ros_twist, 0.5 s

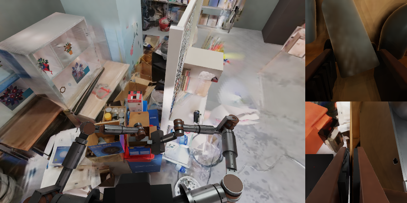R 335 -38 433, 4 72 -69, 100 -2 3, 3. L 361 24 302, -19 4 -98, -2 -100 -4, 32. Camera -72 -57 1453, 62 -4 -78, -6 -100 0

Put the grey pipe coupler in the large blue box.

right_twist: {linear: {x: -0.001, y: 0.001, z: -0.001}, angular: {x: 0.00, y: 0.00, z: 0.00}}
right_gripper: {position: 0.000}
left_twist: {linear: {x: 0.016, y: -0.003, z: 0.067}, angular: {x: 0.00, y: 0.00, z: 0.00}}
left_gripper: {position: 0.000}
